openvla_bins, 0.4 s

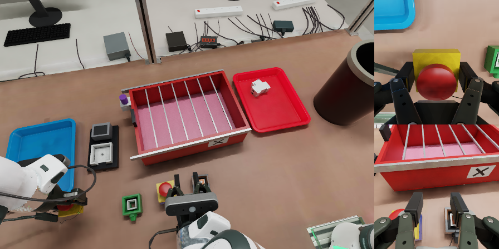R -3 170 646, -11 -49 86, 99 -12 6, 45. L -359 247 629, 0 48 88, 98 -17 9, 63. Camera 790, -1 -48 -88

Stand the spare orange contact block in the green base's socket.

146 131 146 123 129 130 140 128 128 128 128 128 128 70
